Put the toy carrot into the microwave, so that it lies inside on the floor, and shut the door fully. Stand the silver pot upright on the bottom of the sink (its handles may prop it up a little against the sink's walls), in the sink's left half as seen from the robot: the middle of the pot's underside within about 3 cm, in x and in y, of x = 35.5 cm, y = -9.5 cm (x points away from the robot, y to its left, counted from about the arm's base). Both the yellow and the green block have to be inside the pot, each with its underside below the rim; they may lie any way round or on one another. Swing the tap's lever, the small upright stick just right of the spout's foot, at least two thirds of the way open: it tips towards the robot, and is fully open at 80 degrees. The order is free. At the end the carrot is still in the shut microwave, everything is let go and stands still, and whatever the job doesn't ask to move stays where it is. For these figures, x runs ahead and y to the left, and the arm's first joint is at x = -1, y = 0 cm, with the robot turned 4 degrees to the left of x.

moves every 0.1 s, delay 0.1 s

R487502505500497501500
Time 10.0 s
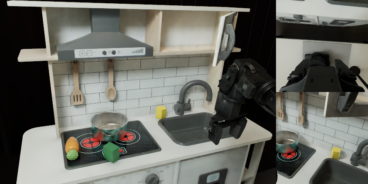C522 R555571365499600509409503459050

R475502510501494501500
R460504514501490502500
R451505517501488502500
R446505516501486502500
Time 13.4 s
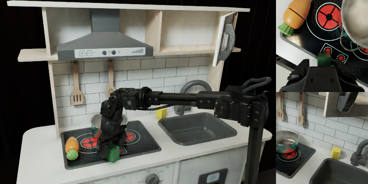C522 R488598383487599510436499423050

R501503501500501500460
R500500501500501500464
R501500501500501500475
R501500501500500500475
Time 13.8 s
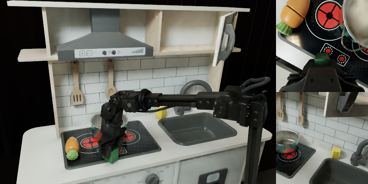C522 R488598383487599510436499423026

R501500501500500500475
R501488502500502500490
R501476502
R503463510500506501490
R504455518501511501490
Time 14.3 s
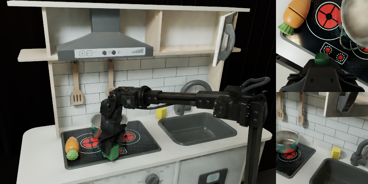C522 R489592384489599509435500424026

R505457528501516501490
R505460535501518502490
R504481540501518500490
R502499542501516499490
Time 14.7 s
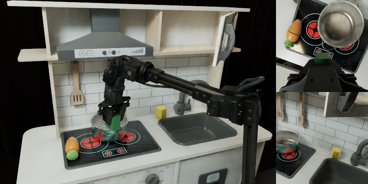C522 R489577394487598512422498437026

R499517537500512498490
R498526532499510499490
R498527524499507499490
R498524520500505500490
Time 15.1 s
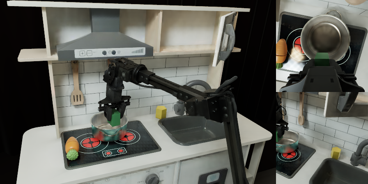C522 R488585408492599512414499449026

R498524513500504500490
R500527509500503499490
R502523505
R503519503
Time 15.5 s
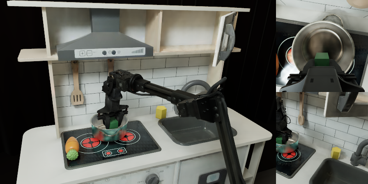C522 R486595411491599513413499451026

R504509503
R504502503
R503499503
R503499503
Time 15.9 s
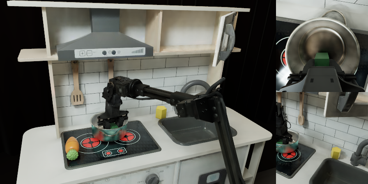C522 R487597411492599513413499451026

R503499503
R502499502
hold
hold
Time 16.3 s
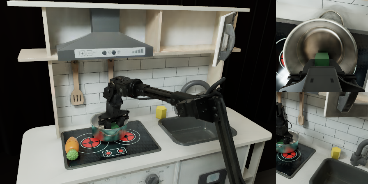C522 R487597412492599513412499453026

hold
R500499500500500500514
R500500500500500500507
R500499500500500500505
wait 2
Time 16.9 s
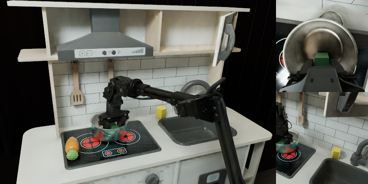C522 R487597412492599513412499453034

hold
R500488500
R500478500
R496471498504501502500
R493470494507502503500
R485474486511503505517
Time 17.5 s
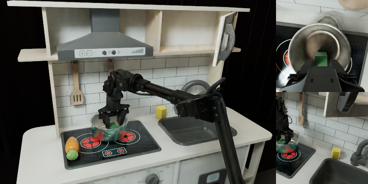C522 R487591413493598517410501456034

R477475479515503507517
R471481475517502508510
R470489473517502507500
R470494472517502507500
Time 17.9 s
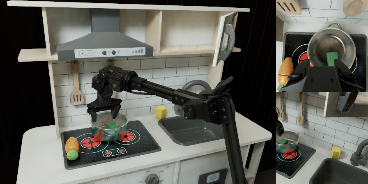C522 R479584408488592538407503464049

R469497471516501507500
R469501471516501507500
R470506472516501507500
R473512474514501505500
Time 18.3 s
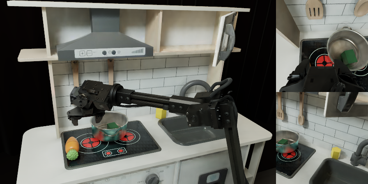C522 R467582399482575564404500473049

R476515476512500504500
R484521483507499501500
R491521489503498499500
R496512494
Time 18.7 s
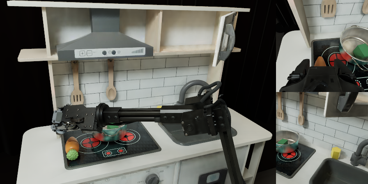C522 R461587393480565573403499474049

R498506497
R498502497
R498502497
R498501497
R498501497
R498501498
R499501498
R499501498
R498501498
R499501498
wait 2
R499501499
R498501498
hold
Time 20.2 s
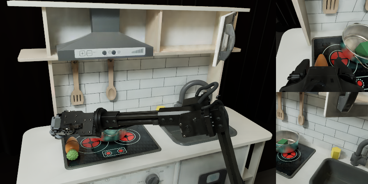C522 R460588392480565573404500474049

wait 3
R500508500
R501515501
R502519501
R501520501499501499500
R501517501
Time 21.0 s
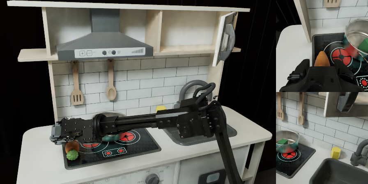C522 R460594392480565573404499474049

R502515502
R502509502500501500460
R502504501500501500460
R501501501500500500464
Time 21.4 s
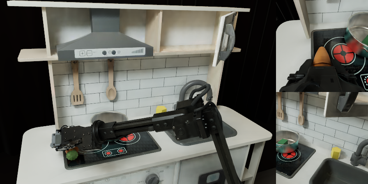C522 R460598392480565573403499474037

R501501501500500499464
R501501501500500500464
R504491501
R506479502500501500490
R516468506502504500490
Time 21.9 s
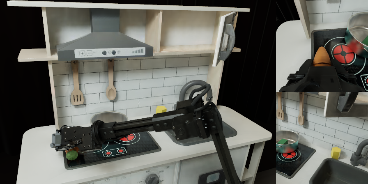C522 R460598392480566573404500473037

R526459509502506501490
R535453512503507502490
R542454516503508502490
R546456516504508501490
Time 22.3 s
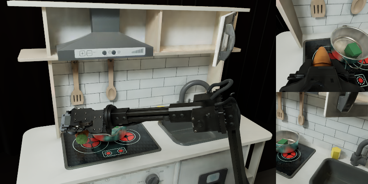C522 R469584395485563576402502479037

R548457516504509502490
R548458517504510502490
R549459517505510501490
R551460517505509501490
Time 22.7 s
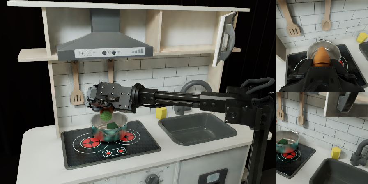C522 R486569401493559581401502490037

R551461518505510501490
R552461519505511501490
R552462519506510502490
R552461520507510502490
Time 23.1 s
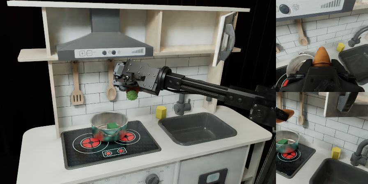C522 R506554409504554584400503503037

R552460521507510502490
R550462524506511502490
R550463527506511502490
R546467531506510502490
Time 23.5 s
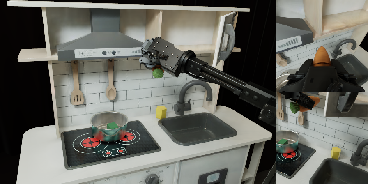C522 R525540419515546588401502516037

R544470535506510502490
R541475541506510502490
R535482547505510501490
R526490552503510500490
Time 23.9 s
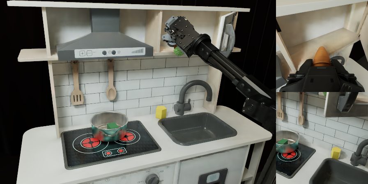C522 R540527434524537590404497527037

R518496555503509500490
R507506549501506500490
R500512542499505499490
R500514529498503500490
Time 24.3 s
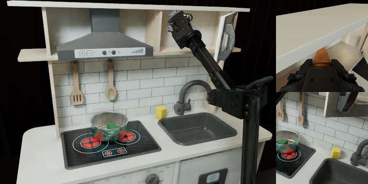C522 R543524453532532589406495535037

R503517520
R505509509
R504500502
R503500501
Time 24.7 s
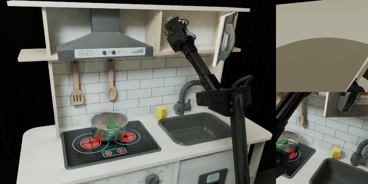C522 R544529457533534588407496536037

R503501501
R502500500
R502500500
R503500500
R503500500
R502500500
R502500500
R503500500
R503500500
R502500500
R502500500
R503500500
R503500500
R502500500
R502500500
R502500500
R503500500
R503500500
R502500500
R503500500
R503500500
R503500500
R502500500500500500514
R502500500500500500511
R503499500500500500509
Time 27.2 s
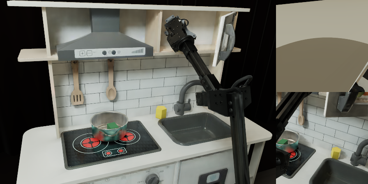C522 R544529457533534588407495536042

R503499500
R502500500
R502499499
R500494490
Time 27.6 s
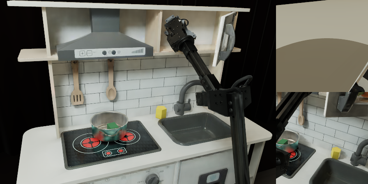C522 R544529457533534588407495536047

R497488481
R501487471499499501500
R505482462499498501500
R505480452498497502500
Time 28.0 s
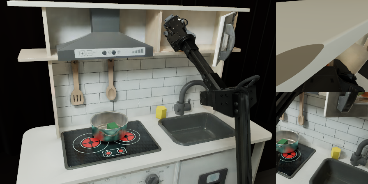C522 R543527450532536588406498534047

R501481446497496503500
R491485442496495503500
R485488440495495503500
R482491441494493503460
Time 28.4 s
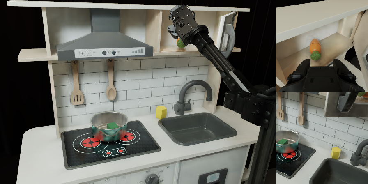C522 R541524432528543586405499531047

R482493441494493503460
R490494440493493503468
R497496440492492503487
R512497443492491503500
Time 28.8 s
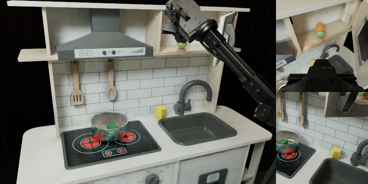C522 R534523406518555582402500522000

R523498447491491503500
R539499459491492503500
R548501472492491502500
R549501483494497501500
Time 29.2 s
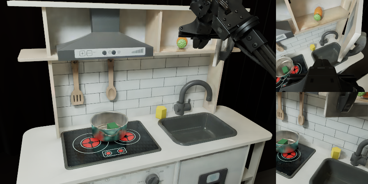C522 R543523391507565576400500509000

R546500490497502501500
R537501496498502501500
R535502498498503501500
R533503502499503500500
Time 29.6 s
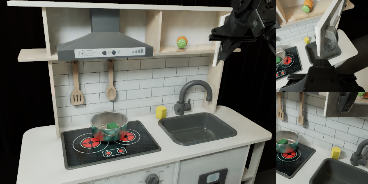C522 R557524388502570571400500503000

R533503506499504500500
R532504513499503500500
R532505520499502501500
R519505520
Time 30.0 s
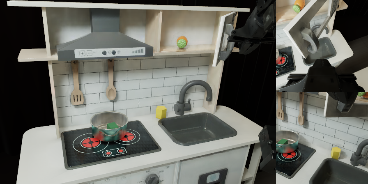C522 R569526392499571570400499500000

R508502516
R500499508
R499498503
hold
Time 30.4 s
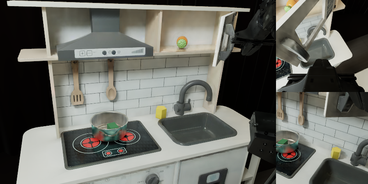C522 R571527397500572570400499502000

hold
hold
hold
hold
hold
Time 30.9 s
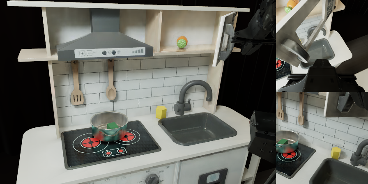C522 R571527397500571570400499502000

hold
R492500503500499500500
R484500507
R472500510503495500500
R464499512506492500500
R457500515507490500500
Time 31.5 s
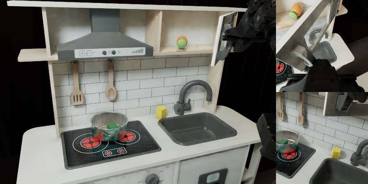C522 R563525401501567574400499502000

R453501519507489500500
R452502523506489500500
R453504527506489500500
R458504529505490500500
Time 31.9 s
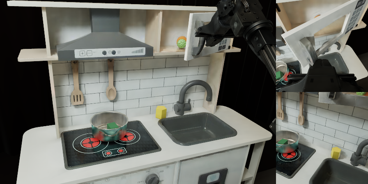C522 R547524410491557582400499490000

R463504530504492501500
R471503529505494501500
R476503526504494500500
R482502522503496500500
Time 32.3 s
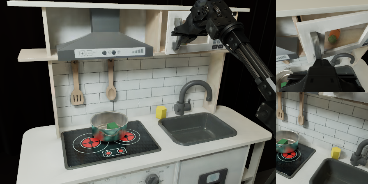C522 R535524421483551585402499481000

R485502520502497500500
R489503515
R492503511
R495501506
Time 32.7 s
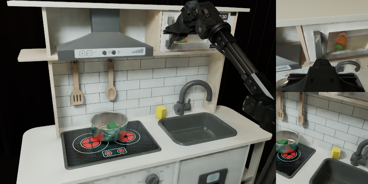C522 R532524426482549585402499480000

R495502505
R495503505
R495503505
R495503505
R495503505
R495503505
R495503505
R499506495500498500540
R503509486500498500540
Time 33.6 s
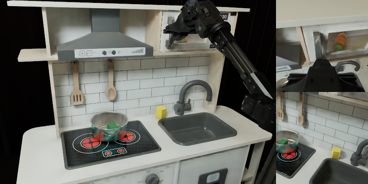C522 R532524427483549586402499481006

R500520484497497500539
R498530487494497498520
R500535493493497499507
R500544502490497499500
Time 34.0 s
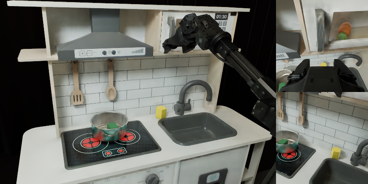C522 R531536424480555581403500476049

R501549511489498497500
R503550517489499496500
R502552522488498496500
R502554525487498496500
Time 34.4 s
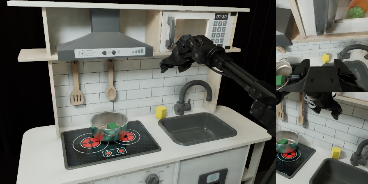C522 R530554429479565573404500473049

R502553528487499497500
R501553529487499497500
R500550531487499496500
R499545534488499496500
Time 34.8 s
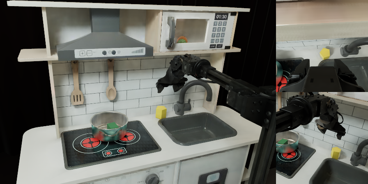C522 R530573440481577561404499471049

R499540531488499497500
R498537527488499497500
R500528517492500498500
R501524508495500499500
